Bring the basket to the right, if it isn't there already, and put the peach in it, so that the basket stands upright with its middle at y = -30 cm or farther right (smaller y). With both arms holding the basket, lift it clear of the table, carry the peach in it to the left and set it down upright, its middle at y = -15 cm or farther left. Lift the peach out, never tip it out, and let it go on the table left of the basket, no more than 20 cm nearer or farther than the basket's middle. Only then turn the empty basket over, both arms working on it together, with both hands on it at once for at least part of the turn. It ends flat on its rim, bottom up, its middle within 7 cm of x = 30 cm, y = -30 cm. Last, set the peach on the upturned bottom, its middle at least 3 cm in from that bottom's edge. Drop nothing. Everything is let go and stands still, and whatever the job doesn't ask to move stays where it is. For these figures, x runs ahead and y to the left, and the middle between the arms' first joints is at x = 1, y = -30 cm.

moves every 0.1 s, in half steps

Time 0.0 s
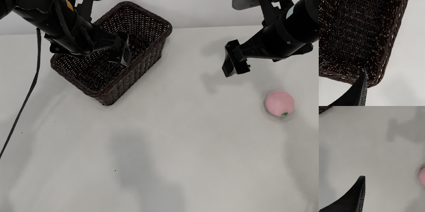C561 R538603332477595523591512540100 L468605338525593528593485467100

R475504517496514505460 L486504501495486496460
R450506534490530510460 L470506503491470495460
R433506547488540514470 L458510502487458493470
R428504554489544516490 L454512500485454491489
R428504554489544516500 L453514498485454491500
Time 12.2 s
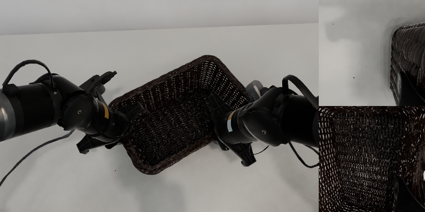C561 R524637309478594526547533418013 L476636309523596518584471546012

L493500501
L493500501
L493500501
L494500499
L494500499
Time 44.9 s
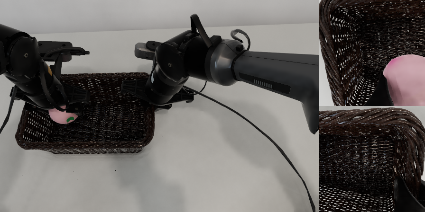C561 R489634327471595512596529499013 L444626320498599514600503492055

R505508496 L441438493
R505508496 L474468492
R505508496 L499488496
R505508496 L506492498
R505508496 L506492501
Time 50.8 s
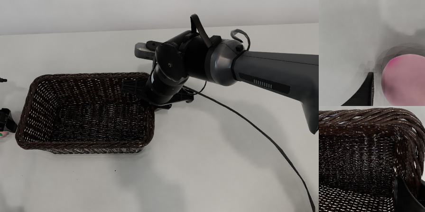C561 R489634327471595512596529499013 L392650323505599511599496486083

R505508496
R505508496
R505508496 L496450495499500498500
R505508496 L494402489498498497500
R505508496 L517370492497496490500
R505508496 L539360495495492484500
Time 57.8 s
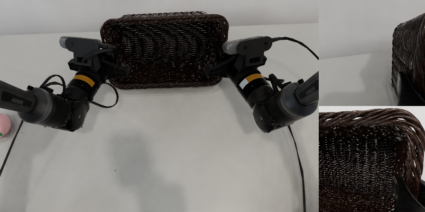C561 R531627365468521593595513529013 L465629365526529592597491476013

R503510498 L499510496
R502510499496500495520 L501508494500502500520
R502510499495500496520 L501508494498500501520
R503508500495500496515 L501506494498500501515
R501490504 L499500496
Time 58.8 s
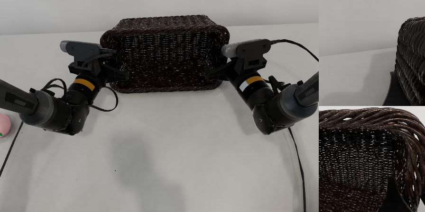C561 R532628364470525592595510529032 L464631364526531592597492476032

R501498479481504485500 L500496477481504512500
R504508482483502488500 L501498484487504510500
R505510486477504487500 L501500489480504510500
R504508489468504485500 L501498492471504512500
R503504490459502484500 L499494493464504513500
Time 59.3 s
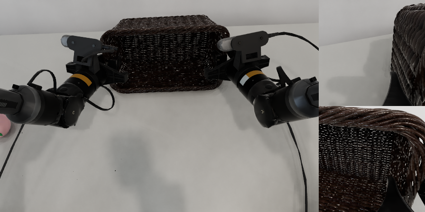C561 R532628361475542587597504525032 L464631360526547585596496473032

R501500494458498485500 L499490498463506511500
R501500494457494488500 L497488500463506511500
R499502493456492489500 L497488500462506510500
R505500496457494490500 L499488498462508510500
R506500498457492490500 L500488500461508508500
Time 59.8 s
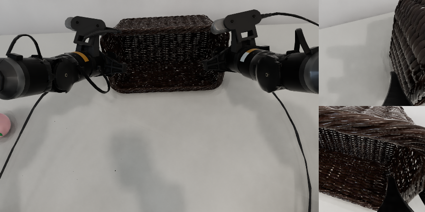C561 R531628360476568569596504529032 L464631359525570567595495470032

R506500498455490492500 L500488500461510505500
R505498496455490494500 L500490497461510505500
R503500498455490497500 L502494499461512505500
R503508500453490498500 L502500499457512503500
R504512499466494499500 L502500499471508502500
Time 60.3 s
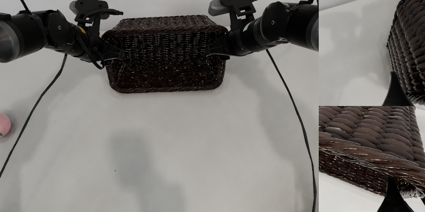C561 R531626360475586545593510534032 L464629359526586544593490465032

R505510496482498499500 L502500496483504501500
R503508498492500499500 L503500498494502499500
R502506503 L504498502
R504506505 L504496505
R504506505 L504496505
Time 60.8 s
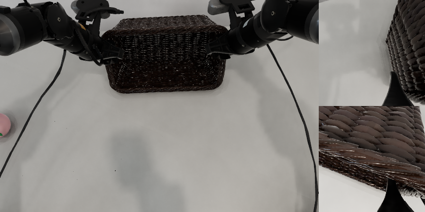C561 R531627360474588539593511535032 L464629359526588540593489464032

R504504502 L502496503
R504502502 L501496502
hold
hold
hold
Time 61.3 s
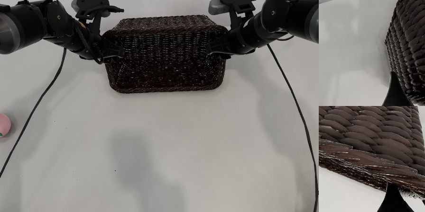C561 R532627360475589539593511534032 L464629359526588540593488464032

hold
R500500500500500500476 L500500500500500500476
R500500500500500500476 L500500500500500500476
R500500500500500500488 L500500500500500500488
R501500502500500500495 L498500501500500500493
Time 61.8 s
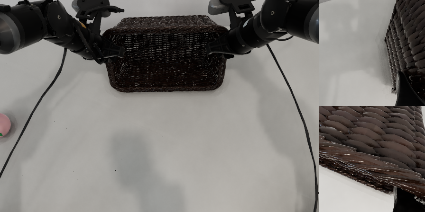C561 R532627360475589539593512535014 L464629359527588540593488464015

R501500502500500500495 L498500501500500500493
R501500502500500500495 L498500501500500500493
R500490487516502501490 L499490488516500501490
R500478474531502501490 L499478476530500499490
R501478466543502500490 L499476466543498500490
R501478466548500500490 L499478466548498500490
R499480470553500499490 L498480468553498499490
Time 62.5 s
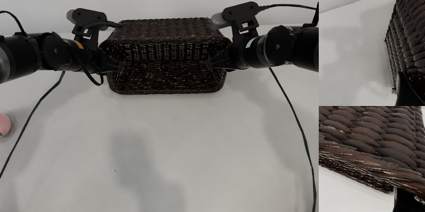C561 R532626353475579556593504536014 L464627352526578556593496463015

R501482469554502501490 L500482467553500499490
R501486469554502501490 L500486467553500499490
R500490467554502501490 L499490466553500499490
R499496466552502502490 L502498463552498498490
R496504462551500501490 L505504461552500498490
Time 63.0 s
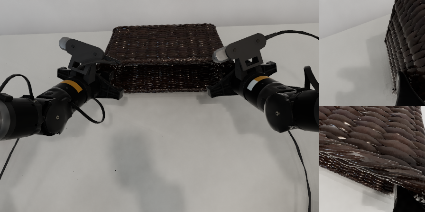C561 R531625346475555579593491536014 L464627346526554580593509463015

R493512462551500501490 L508512461549500498490
R491518459550502502490 L511520459549500498490
R491514466533504500490 L513516465532496498490
R492510473517504499490 L514512469514494499490
R492510481506504498514 L514512476502496499514
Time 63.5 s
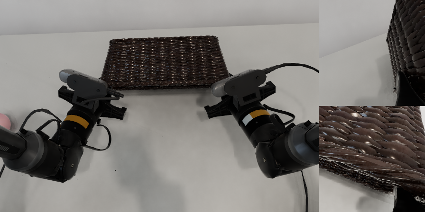C561 R531627341478533592594482529015 L464629341522532592594520471016

R491508482500502497510 L515510481498498501509
R491508482499502496507 L514510482498498501505
R496506485 L506506485
R509502475498508494540 L497502477498494504540
R517498466495512491540 L488498469495490506540
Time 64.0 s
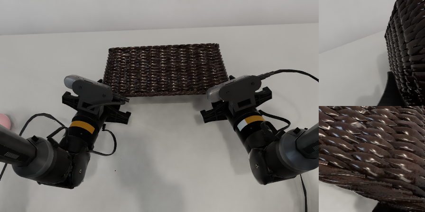C561 R530628338481534592595481526048 L465630338518534593594521474048

R520504454495514486540 L484506454493488511540
R521512448493516485540 L483512445494486512540
R518518445494514482529 L484516444494486515529
R520518444492514481512 L485514445495488516513
R519514447495510474500 L483508449498490524500
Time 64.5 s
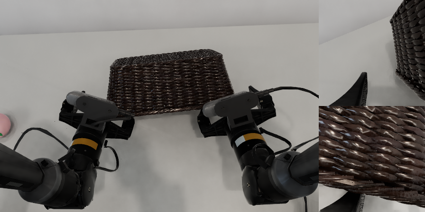C561 R532630330493539592595474518099 L463633330507539592594528481099

R518512448497508467500 L485506451501492530500
R516508455500498462500 L487506457501502534500
R513508462501490459500 L490506465501510537500
R509506465503484455500 L494504469502516542500
R505504468503482452500 L498502471502520544500
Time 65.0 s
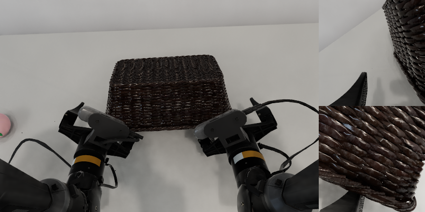C561 R532632322500541591586454521099 L462635322500541591585548478099

R505506471503480449500 L499504473501520547500
R505506474503480449500 L500504474501520547500
R503510478503480449500 L503510478501522547500
R501514479502480450500 L502514480500522546500
R501520479502484458500 L502520480500520538500
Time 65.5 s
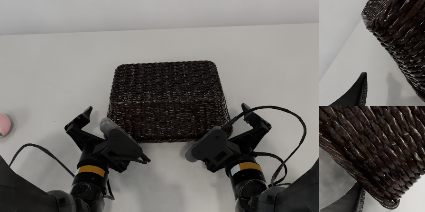C561 R530635317500542591563430532099 L463637318500543590562571466099

R500522480500486464500 L502524480499516531500
R500518477498492478500 L500520474499510518500
R499514473494496489500 L499514470502504509500
R500510467489498496500 L499508466495502504500
R501506466483498498500 L496504465486500501500
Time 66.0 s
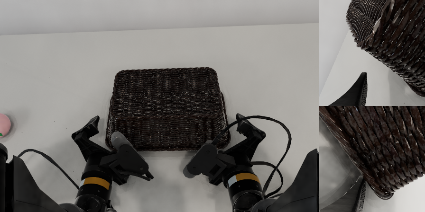C561 R529640312501547588551424540100 L464642312500546589549577460099

R502500476486498498500 L493502475488500501500
R504500476483498498500 L494502476486502501500
R506502478483500498500 L494502476483502501500
R506502475480500498500 L494502476480502500500
R505502481486500498500 L492500481486502501500
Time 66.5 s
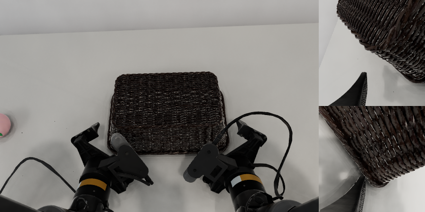C561 R530640308501557582551429549100 L465642308500556583549572451099

R502504480483498498500 L492502481483502501500
R500504480479498499500 L492506481478500502500
R500506480474498500500 L493510478474500502500
R502504486482500499500 L495508484481500502500
R503502490490500500500 L500502490490502500500
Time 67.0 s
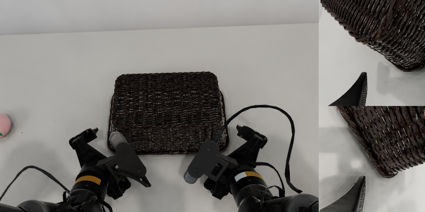C561 R530641305501568573550436558100 L463644305499567574548565441099

R501500494 L501498494
L502498499
hold
hold
hold
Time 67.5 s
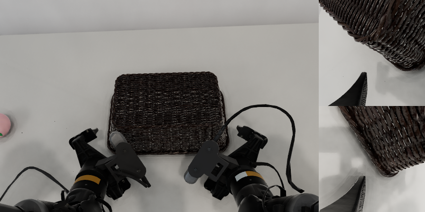C561 R530641305501569573551437559100 L463644304499568573548565441099

hold
hold
hold
R503494500499504508500 L472490504499492488489
R504490499496510518500 L445480510497486480489
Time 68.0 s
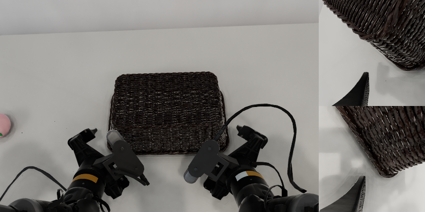C561 R529641305500569573551437559100 L463643305500568573551563441095

R506488498497514522500 L431476513496484478494
R512488499495518529500 L431486516493482475500
R516486501496522534500 L432494517489480470500
R516484501494524538500 L442504523485478468500
R513482500495522539500 L452512527481478469500
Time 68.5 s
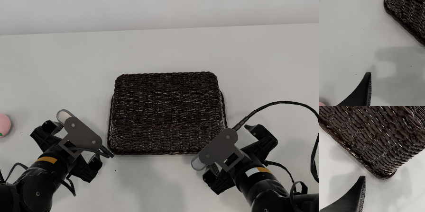C561 R531637305493570571573455551100 L447639310503572569574544450089

R513482500495522539500 L457512529479476470500
R512482499497522538500 L457508533479474470500
R512482499495522536500 L450498537482472471500
R513482500495522539500 L440494537481470472500
R513482500494522538500 L428492525480470478500
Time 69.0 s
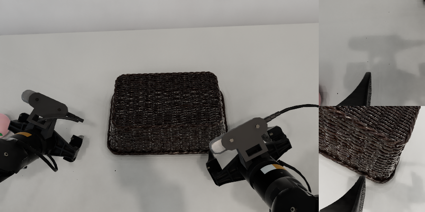C561 R533632305485569571590480539100 L435641316505581558591520465089

R512482499495520536500 L422492517478470482500
R509488498497514525500 L443492511483480488500
R510490500497514525500 L442490504483478491500
R510488500497516528500 L433488499481476492500
R510492500497514522500 L439490497484478495500
